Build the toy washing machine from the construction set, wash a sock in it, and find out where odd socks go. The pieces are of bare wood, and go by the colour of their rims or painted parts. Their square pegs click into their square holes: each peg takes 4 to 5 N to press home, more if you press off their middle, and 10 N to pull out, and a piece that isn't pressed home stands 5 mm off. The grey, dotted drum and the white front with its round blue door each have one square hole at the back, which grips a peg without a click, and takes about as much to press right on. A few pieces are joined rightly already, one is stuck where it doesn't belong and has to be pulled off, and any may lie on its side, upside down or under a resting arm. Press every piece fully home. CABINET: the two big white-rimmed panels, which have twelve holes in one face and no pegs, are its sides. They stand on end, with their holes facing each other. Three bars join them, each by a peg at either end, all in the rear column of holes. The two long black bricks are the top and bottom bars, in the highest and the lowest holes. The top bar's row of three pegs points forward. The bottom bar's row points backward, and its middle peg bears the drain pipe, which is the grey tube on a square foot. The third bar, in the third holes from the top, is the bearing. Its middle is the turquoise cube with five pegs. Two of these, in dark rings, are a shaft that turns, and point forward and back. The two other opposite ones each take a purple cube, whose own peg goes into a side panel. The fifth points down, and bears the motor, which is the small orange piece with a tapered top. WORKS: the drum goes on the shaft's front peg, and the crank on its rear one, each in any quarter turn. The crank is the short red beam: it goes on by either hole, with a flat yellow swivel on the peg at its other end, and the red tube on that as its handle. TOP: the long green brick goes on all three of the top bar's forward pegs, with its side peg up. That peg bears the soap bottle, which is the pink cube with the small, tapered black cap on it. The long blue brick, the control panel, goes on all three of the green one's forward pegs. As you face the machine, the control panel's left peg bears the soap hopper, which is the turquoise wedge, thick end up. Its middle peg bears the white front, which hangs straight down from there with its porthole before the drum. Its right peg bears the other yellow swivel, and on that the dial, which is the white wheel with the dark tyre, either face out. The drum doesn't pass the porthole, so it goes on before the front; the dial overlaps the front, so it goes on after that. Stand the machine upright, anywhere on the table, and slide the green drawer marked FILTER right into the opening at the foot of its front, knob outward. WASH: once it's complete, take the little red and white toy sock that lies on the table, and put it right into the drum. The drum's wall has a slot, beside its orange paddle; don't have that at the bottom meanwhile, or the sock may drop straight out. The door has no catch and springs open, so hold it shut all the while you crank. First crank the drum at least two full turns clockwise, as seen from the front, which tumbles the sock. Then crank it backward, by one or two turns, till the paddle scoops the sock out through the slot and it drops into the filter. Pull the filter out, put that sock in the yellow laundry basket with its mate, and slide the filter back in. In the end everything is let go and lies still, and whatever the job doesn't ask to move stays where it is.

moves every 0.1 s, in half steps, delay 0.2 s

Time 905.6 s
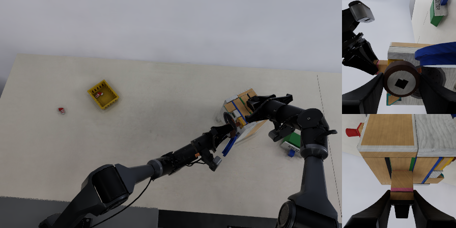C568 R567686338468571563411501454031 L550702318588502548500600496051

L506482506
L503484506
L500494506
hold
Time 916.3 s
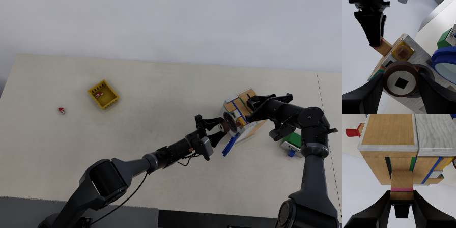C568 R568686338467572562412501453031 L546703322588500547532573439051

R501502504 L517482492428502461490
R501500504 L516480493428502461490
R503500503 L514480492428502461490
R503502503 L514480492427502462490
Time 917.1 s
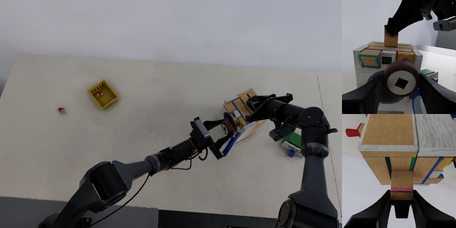C568 R568686338467572562412501453031 L549701320589501546546489412051

L513484490452502474490
L510486493476500487490
R503502503 L507486496493500496490
R503500503 L506486497
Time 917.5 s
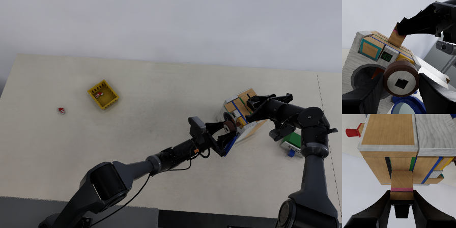C568 R568686338467572562412501453031 L550700319589500546540452422051

L506486497
L506486497
L506486497
L506488497
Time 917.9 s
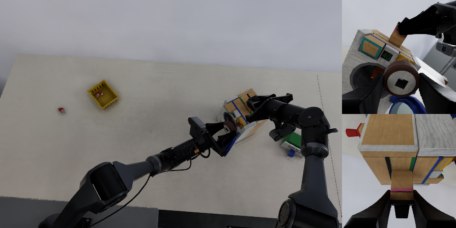C568 R568686338467572562412501453031 L550700319589500546540450423051

L504492499
hold
hold
hold
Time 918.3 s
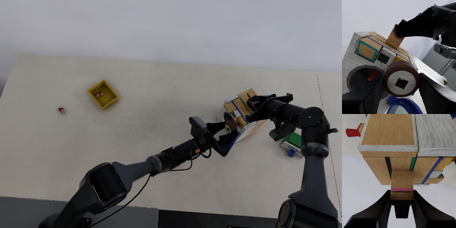C568 R568686338467571562412501453031 L551699319589500546540450423051

hold
L506502503
L511504503501500501490
L510506504
L510514504
L510520504
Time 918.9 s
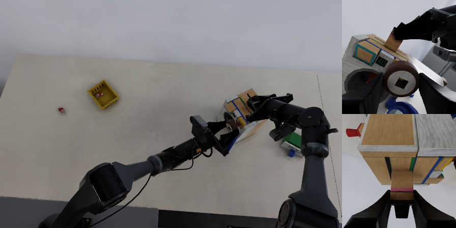C568 R568686338467571562412500453031 L552697319589499546539450423051

L508522503
L507522502
L504520501
L501520501
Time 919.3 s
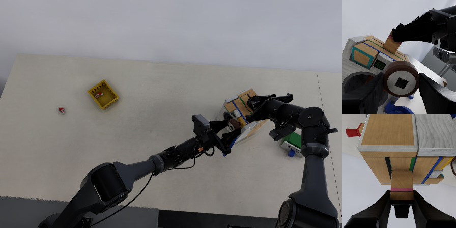C568 R568686338467571562412500453031 L553697320589498546539450423051

L501520501
L501520501
L501520501
L500520500
L500520500
L500516500
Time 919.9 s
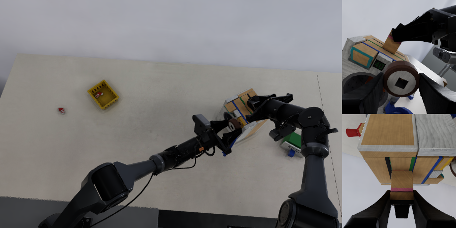C568 R568686338467571562412500453031 L554697320589499546539450423051

L500514500
L500514500
L500512500
L500508500
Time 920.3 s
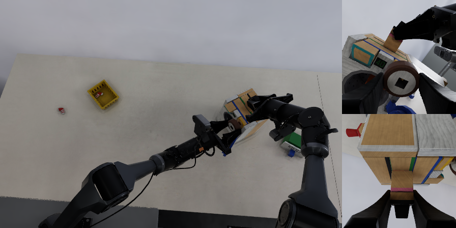C568 R568686338467571562412500453031 L554698320589499546539450423051

hold
hold
hold
hold
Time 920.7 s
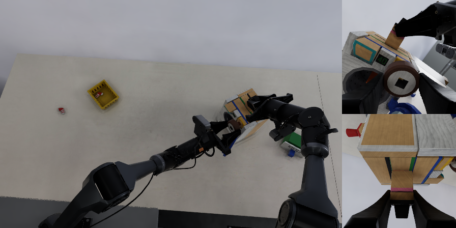C568 R568686338467571562412500453031 L554699320589500546540450423051

L499496501
L497494503500498500490
L499496504
L500498503
hold
L503496500
L504496501
L504496501
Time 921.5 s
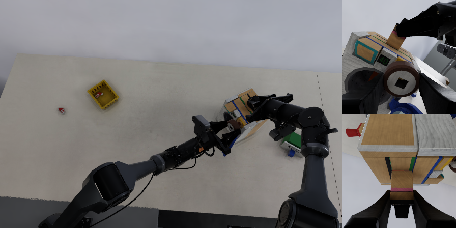C568 R568686338467571562412500453031 L554699320588500547541450423051

L506498503
L506498503
L506500503
L506500503
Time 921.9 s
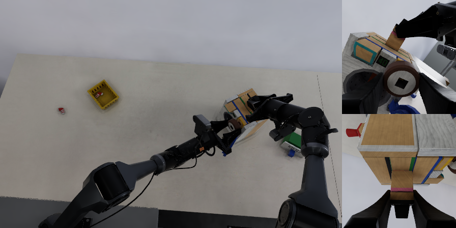C568 R568686338467571562412500453031 L554699321588500547541450423051

L504500504
L503500503
hold
hold
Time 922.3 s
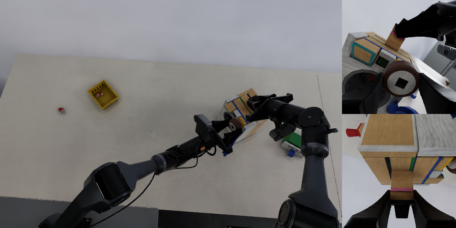C568 R568686338467571562412500453031 L555699321588500547541451423051

hold
R485506493496494501490 L504496501
R472512488493490504490 L507494502
R472512488493492504490 L506494500
R465516484491488506490 L507490499501500499490
R459518481489486505490 L508488500
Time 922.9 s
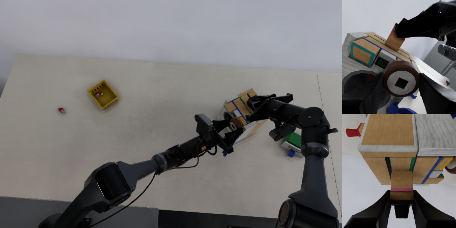C568 R568686338467571562412500453031 L556699321588501547541451423051

R455522477487484507490 L510488499503502497490
R455520477487484507490 L507488499
R451522475486484508490 L507486499
R445524472484482510490 L509484497
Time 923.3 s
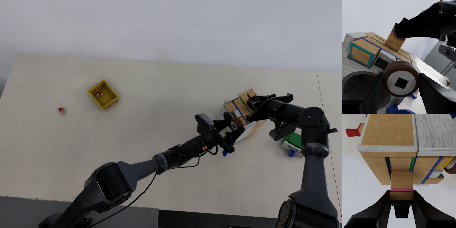C568 R568686338467571562412501453031 L556699322588501547541451423051

R441526468484480510490 L510484499
R437530467483478511490 L510482499503502494490
R437530467481478510490 L509482497503502494490
R435530465481478510490 L507482496503502494490
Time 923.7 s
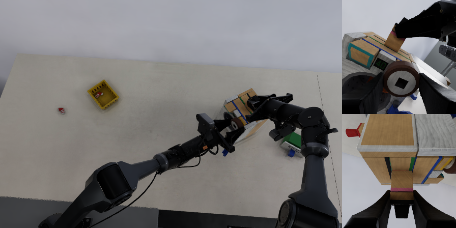C568 R568686338467571562412501453031 L557699322588501547541451423051

R435530465481478512490 L507482496503502494490
R437530464481478512490 L507482496503502494490
R435530465481478510490 L507482496503502494490
R435530465481478510490 L507482496503502494490
R435530465481478512490 L507482496503502494490
R435528465481478512490 L507482496503502494490
R437528464481478510490 L507482496503502494490
R451522472486484508490 L504486499
R464516480490488507490 L501490501503500497490
R472512483491490506490 L500492503
R479510487493492504490 L499494504
R483508491494494503490 L497496506501500499490
R487506493496496501490 L494498506
R492502494 L496498504
R494500497499498501490 L496500504
R500498500500500500490 L497502503500500500490
R504496501501502499490 L496502501
R503498503 L496502501
R503498503 L496504501
L496504501500500500520
L496502501500500500520
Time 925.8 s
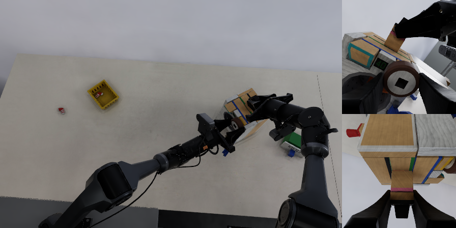C568 R568686338468571562412501453031 L557699322588500547541451423051

L496502501500500500516
L496504501
L494504503
L496504501
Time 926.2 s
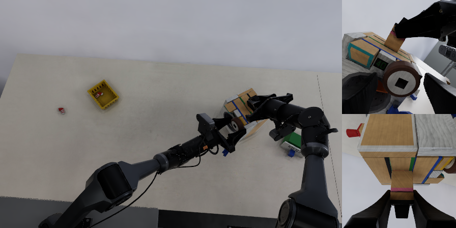C568 R568686338467571562412500453031 L557699322588500547541451423069

L496502501
L496504501
L494504503
L494502503
L496502501
L496504501
L496502501
L496502501
L496502501
R497502500500498500520 L496504501
R496504501500498500520 L496504501
R497504500500498500516 L496502501
L496502501
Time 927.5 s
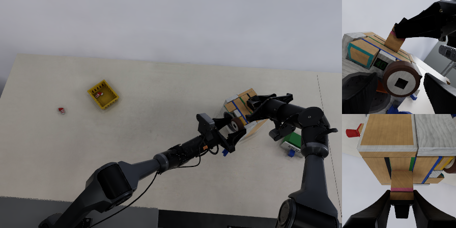C568 R568687339467572562412500453040 L557699322588500547541451423069

R501494499 L496502501
R501492499 L496502501
R500492497 L496502501
R500492497
R501492499
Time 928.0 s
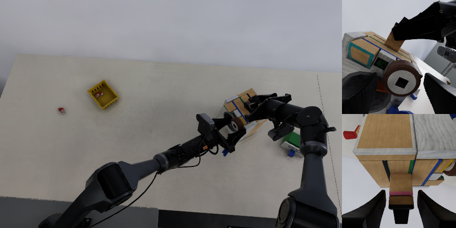C568 R567688339467572561412499453049 L557699322588501547541451423069

R501492499
R500492497
R500492497
R501492499
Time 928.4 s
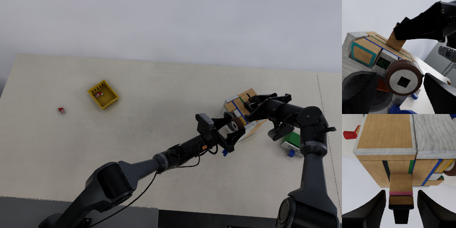C568 R567688339467572561412499453049 L556700322588501547541451424069

R500492497
R500492497
R501492499
R501492499
R500492497
R500492497
R501492499
R501492499
R500492497
R500492497
R500492497
R501492499
R501492499
R501494499
R513470479501498499540 L483498491
R526446458503500497540 L465496481
R542434440504494490537 L454494475
R558430430507490479517 L449490474
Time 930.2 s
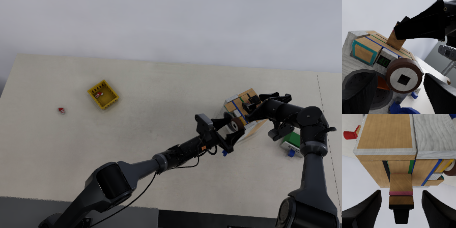C568 R568687338467572561412498453073 L555700321588501547542451424069

R567480446508476459506 L466488483
R571530464508464442500 L485488493
R575560474507456432500 L496490499
R580572476505452431500 L500492500
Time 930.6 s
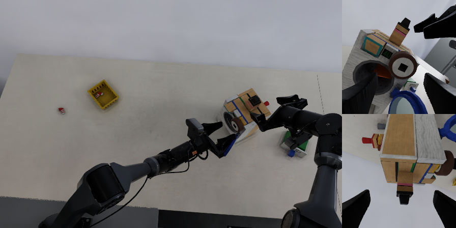C568 R576681329470575559415508447099 L548700318588501547541450424069

R580576476501450432500 L500492500
R578574474498448432500 L500492500
R577570473495446435500 L500492500
R575568471494444436500 L500492500
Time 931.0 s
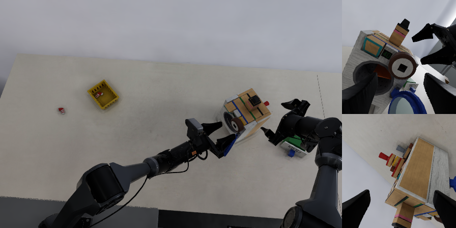C568 R586693325482582554440535428099 L548700318588501547541450424069

R571564470494442439500 L500492500
R570562469492440440500 L500494500
R568558470490438443500
R568554470487436443500
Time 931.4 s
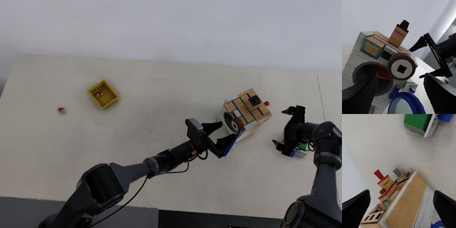C568 R596704321493588548478545414099 L548699318588501547541450424069

R564552468485436445500
R563550467485434447500
R560546467484434452500
R558542468482434453500
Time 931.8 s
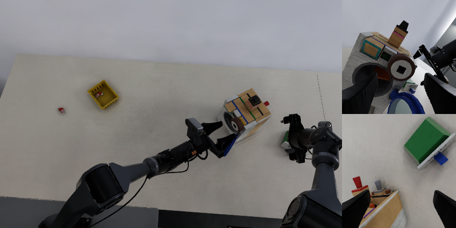C568 R605714316503591541521539411099 L548699318588500547541450424069

R554536473482436456500
R548532475485438459500
R543528478485444464500
R538524479485448467500
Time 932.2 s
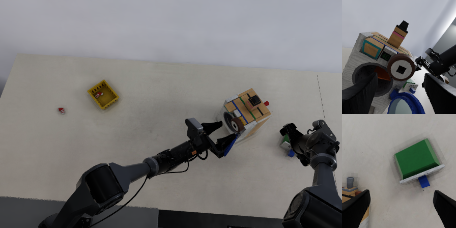C568 R612722312510593534559522422099 L548699318588500547541450424069

R536520482486454472500
R531516483489458474500
R526510489493472482500
R518502493497484489500
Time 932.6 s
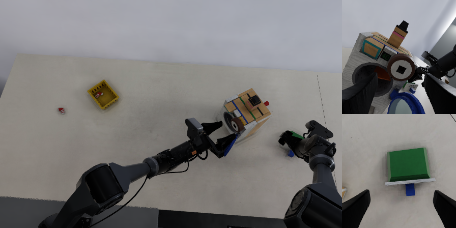C568 R616726309515594530580507440099 L548699318588500547541450424069

R516498496500492492500
R513496496500496494500
R511496497
R510496496
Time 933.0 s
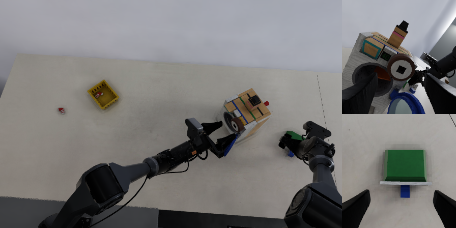C568 R617727308516594530585502447099 L548699318588500547541450424069

R510496496
R510496496
R510496496
R510496496
R510496496
R509496497
R506496500
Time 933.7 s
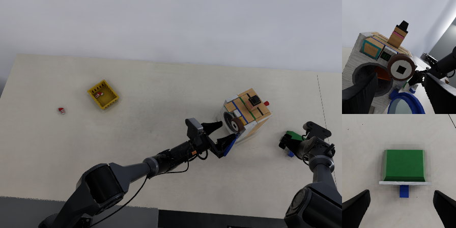C568 R618728308517594529585501447099 L548699318588500547541450424069

R504496501
R501496501
hold
hold
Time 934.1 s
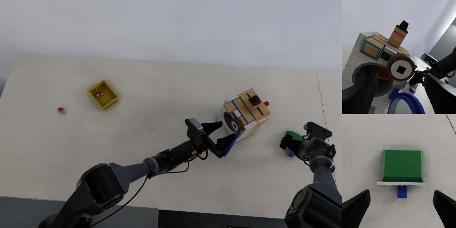C568 R618728307518594530585500448099 L548699318588500547541450424069

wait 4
R507514507
R511526514504502499500
R512530516
R508534514
R503532511
R501526510500500503500
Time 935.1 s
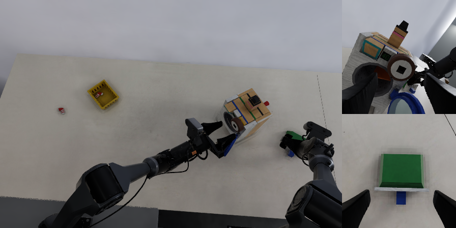C568 R620730309519593531586500448099 L548699318588500547541450424069

R500524508
R500522511
R500520511
R498518513
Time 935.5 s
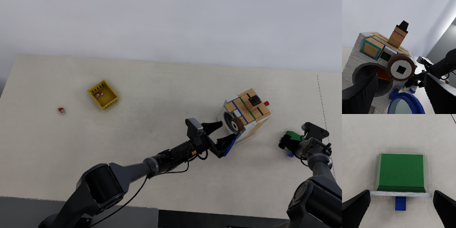C568 R621734310519593531586499449099 L548699318588500547541450424069

R500516514
R500514514
R498510513
R498506513
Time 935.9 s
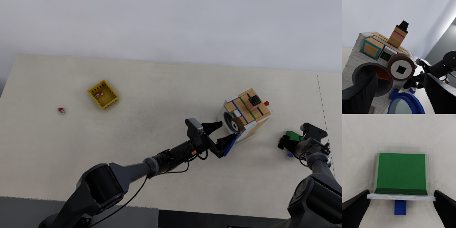C568 R621737310519593530586499449099 L548699318588500547541450424069

R497504511501500501460
R497502511501500501460
R496502510501500501460
R496502510501500501460
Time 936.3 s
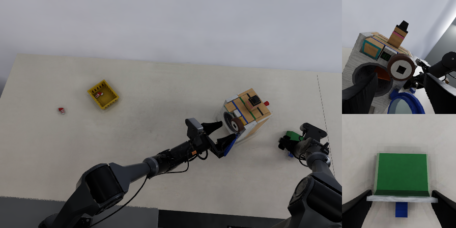C568 R621737311519593530586499449092 L548699318588500547541450424069

R496502510501500501460
R497502508
R497502508
R497502508
R497502508
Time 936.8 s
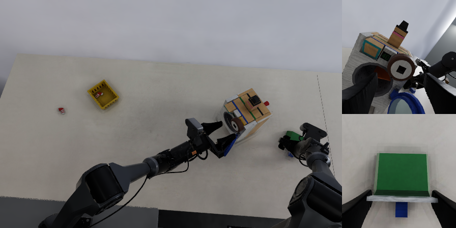C568 R621737311519593530586499449092 L548699318588500547541450424069

R498502507
R498502507
R498502507
R498502507
R498502507
R497502508
R497502508
R498502507
R498502507
R498502507
R497502508
R498502507
R497502506
R497502506
R497502506
R498502507
R497502506
R496502507
R496502507
R498502507
R497502506
R501470504504506501490 L490478513503502497473
R504438504506510503490 L481458524509506494473
R514408517520526503490 L451442550511508497485
R525386531535542502490 L425438570514510503500
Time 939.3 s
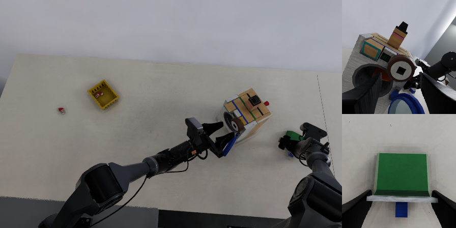C568 R621736311518594530586500449092 L547698318589500547541452422051

R532374539547556505490 L407418579517502503500
R532368539554560506490 L404404579517492503500
R528358540559560512490 L407390571517482497500
R522352540562560515490 L410382562517478495500
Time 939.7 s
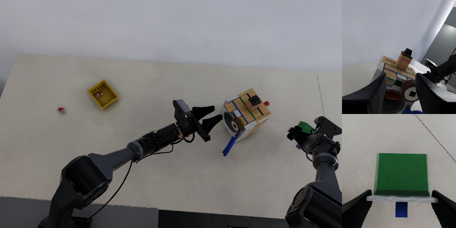C568 R625720315525588541574510433092 L535684330590494544538459417043

R506350547566554519490 L409380552518476493500
R489350552568550524490 L407378548518472493500
R465356562567542532490 L402378542518470493500
R447360571569534539490 L398378538517470492500
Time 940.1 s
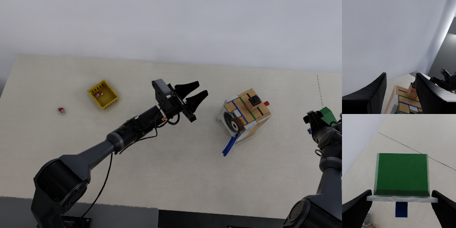C568 R628699321535575556547538420092 L521662340584484552545468417043

R420370581567524549490 L394380528516470490500
R403378583563518556490 L391382522514468489500
R384388585557510562490 L387384515511468489500
R373394582551504564490 L384388510510468487500
